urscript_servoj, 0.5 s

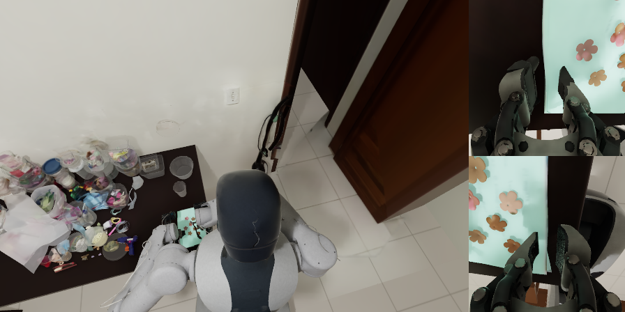R joints 0 -115 -41 -68 90 47 2, 254 182 13, 4 13 -99, 17 -98 -12, 20. L joints 117 -47 -90 -123 44 30 -64, 226 329 13, 20 -3 -98, 18 -98 7, 21. Camera -110 32 1349, 52 -3 -85, -8 -100 -1
servoj([0.0030, -2.0137, -0.7109, -1.1895, 1.5739, 0.8278, 0.0309]) # right
rq_move(212) # right
servoj([2.0378, -0.8269, -1.5679, -2.1453, 0.7602, 0.5160, -1.1220]) # left
rq_move(210) # left

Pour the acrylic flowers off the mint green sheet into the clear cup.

servoj([0.0134, -2.0113, -0.7049, -1.1980, 1.5759, 0.8325, 0.0345]) # right
rq_move(255) # right
servoj([2.0427, -0.8202, -1.5771, -2.1574, 0.7549, 0.5191, -1.1321]) # left
rq_move(255) # left
